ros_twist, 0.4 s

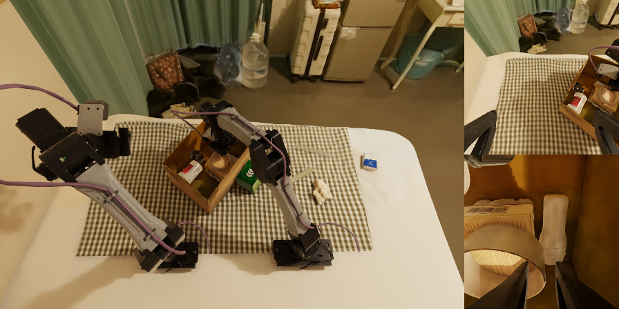R 375 36 104, 4 -5 -100, 81 -58 6, 25. L 208 319 441, 81 3 -59, 0 -100 -6, 90. Camera -195 -4 935, 56 1 -83, -1 -100 -2

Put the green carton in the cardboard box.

right_twist: {linear: {x: 0.001, y: 0.000, z: -0.001}, angular: {x: 0.00, y: 0.00, z: 0.00}}
right_gripper: {position: 0.026}
left_twist: {linear: {x: 0.000, y: 0.000, z: 0.000}, angular: {x: 0.00, y: 0.00, z: 0.00}}
left_gripper: {position: 0.090}
